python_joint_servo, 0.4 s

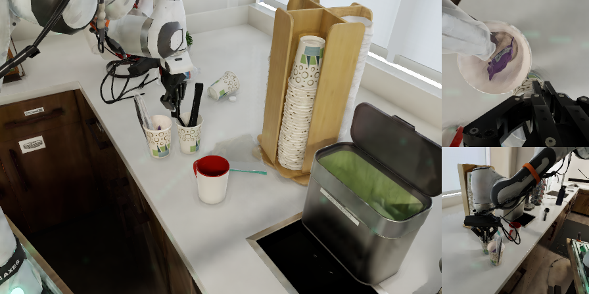R joints -9 27 25 -109 -16 133 92, 608 156 126, 0 0 -100, 93 38 0, 6. Camera -33 -613 749, 59 53 -61, 68 -73 1
arm.servo_j([-0.150, 0.465, 0.430, -1.907, -0.273, 2.327, 1.604])
arm.gripper.move(0.006)

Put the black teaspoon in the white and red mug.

arm.servo_j([-0.153, 0.442, 0.439, -1.910, -0.257, 2.309, 1.599])
arm.gripper.move(0.000)
